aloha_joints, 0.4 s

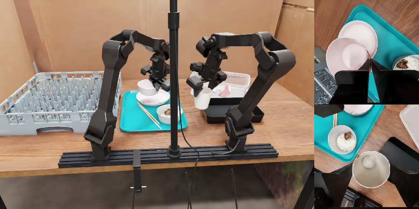R joints 17 69 56 -62 -3 -13, 224 -170 149, 23 13 -96, 50 -87 0, 74. L joints -37 113 91 -54 -11 16, 367 16 109, 31 1 -95, -74 -62 -25, 2. Camera -611 104 556, 87 -8 -48, -9 -100 0
[-0.642, 1.978, 1.596, -0.934, -0.196, 0.281, 0.02, 0.303, 1.201, 0.970, -1.080, -0.055, -0.219, 0.86]

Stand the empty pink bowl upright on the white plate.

[-0.613, 2.178, 1.789, -0.913, -0.189, 0.319, 0.00, 0.303, 1.201, 0.970, -1.080, -0.055, -0.219, 0.86]
